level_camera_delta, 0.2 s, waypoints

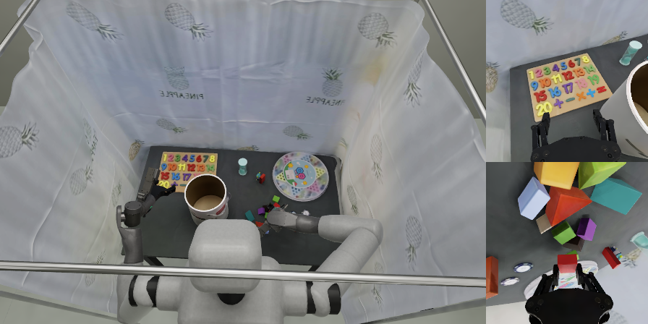R 150 1302 552, 4 84 54, -76 -32 56, 28. L -339 1155 605, 23 58 78, 96 1 -29, 72. Camera 1366, 0 85 53, 100 0 0

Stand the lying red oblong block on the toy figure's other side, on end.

R486497498501515512486
